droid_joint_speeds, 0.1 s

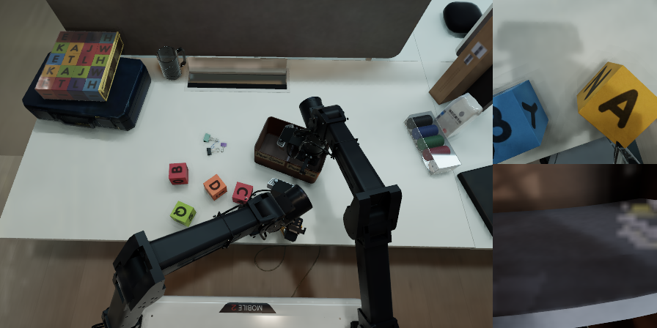R joints 15 140 128 -73 1 -50, 480 -176 43, 7 1 -100, 91 -42 6, 17. L joints -58 118 98 -56 -12 -34, 271 -60 83, 25 -9 -96, -37 -93 -1, 75. Camera 55 -1 895, 42 2 -91, 3 -100 0

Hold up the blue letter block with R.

[0.00, 0.00, 0.00, 0.00, 0.00, 0.00, 0.79, 0.03, -0.06, -0.15, -0.01, -0.15, -0.51, 0.13]
